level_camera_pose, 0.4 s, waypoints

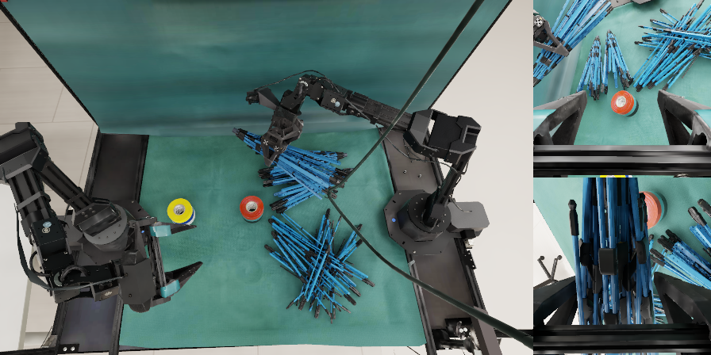R 21 717 405, -33 83 -44, 43 55 72, 60. L -142 610 144, 77 49 40, 15 47 -87, 70. Camera 980, 0 90 43, 100 0 0
R505679351467583456543555572060 L465653286577549540515547413070

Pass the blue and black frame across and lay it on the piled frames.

R511685357482592465524539589019 L471653272573551545537525411070
